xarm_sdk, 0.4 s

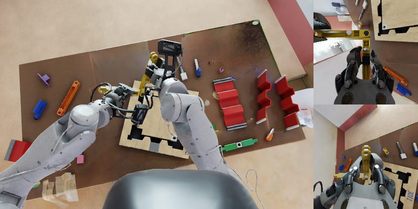R 548 43 284, 78 37 -50, 13 -88 -45, 23. L 462 135 215, 64 -37 -67, -60 30 -74, 24. Camera 190 16 1005, 28 1 -96, 4 -100 0
right.set_servo_cartesian([548.1, 43.3, 284.1, -137.8, -47.7, -25.6])
right.set_gripper_position(160)
left.set_servo_cartesian([462.0, 134.7, 215.2, -131.9, -1.8, -118.5])
left.set_gripper_position(168)

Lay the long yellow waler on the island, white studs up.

right.set_servo_cartesian([546.2, 45.3, 281.7, -138.1, -47.4, -25.0])
right.set_gripper_position(0)
left.set_servo_cartesian([462.1, 134.9, 213.5, -132.2, -1.8, -118.5])
left.set_gripper_position(251)
